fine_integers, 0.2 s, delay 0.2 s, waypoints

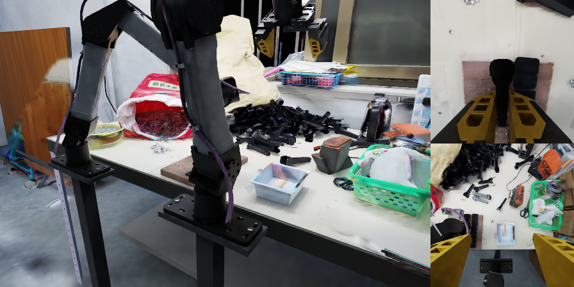R 274 -270 326, 49 0 -87, 1 -100 1, 93. L 279 -52 41, 32 -4 -95, -1 -100 4, 14. Camera -377 -501 337, 78 53 -33, 57 -82 0
27361,-27048,32617,30327,208,8009,9300,27853,-5220,4091,30600,-68,5103,1355

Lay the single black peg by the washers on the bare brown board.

27358,-27045,32618,30329,209,8009,9300,27485,-4352,3188,30913,141,5332,0
